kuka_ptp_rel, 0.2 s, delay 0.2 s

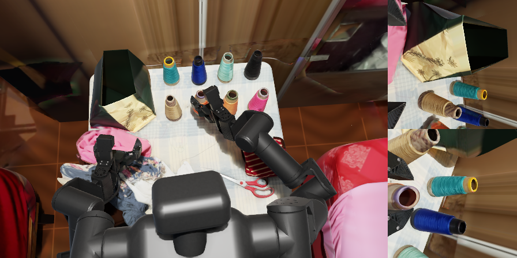R joints -19 -32 33 -114 -52 49 -24, 531 -64 161, 72 36 -59, 45 -89 0, 45. L joints 23 17 16 -160 47 80 20, 363 223 230, 78 -12 -62, -16 -99 0, 108. Camera 27 -20 1331, 30 -1 -95, -7 -100 -1

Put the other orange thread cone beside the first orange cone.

R: PTP_REL {A1 0.37, A2 0.40, A3 -0.46, A4 -0.04, A5 0.74, A6 0.44, A7 0.44}
R: GRIP(27.8)
